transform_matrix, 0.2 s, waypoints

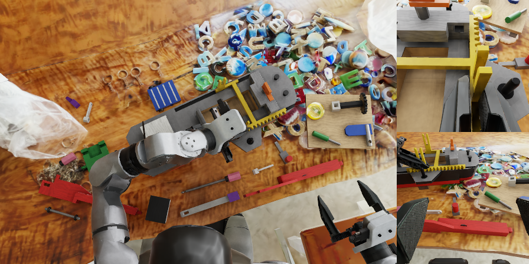R 164 -279 152, 89 37 -25, 38 -93 -3, 82. L 309 -101 86, 40 -76 -52, -88 -47 0, 6. Camera 117 -2 846, 23 1 -97, 4 -100 0
right matrix: 0.241 0.379 0.894 0.164 0.065 -0.925 0.374 -0.279 0.968 -0.032 -0.247 0.152; gripper: 0.082
left matrix: 0.241 -0.885 0.399 0.309 -0.457 -0.466 -0.758 -0.101 0.856 0.000 -0.516 0.086; gripper: 0.006

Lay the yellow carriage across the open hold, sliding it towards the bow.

right matrix: 0.240 0.379 0.894 0.164 0.066 -0.925 0.374 -0.279 0.968 -0.031 -0.247 0.152
left matrix: 0.207 -0.892 0.402 0.309 -0.453 -0.452 -0.768 -0.110 0.867 -0.023 -0.498 0.096; gripper: 0.000
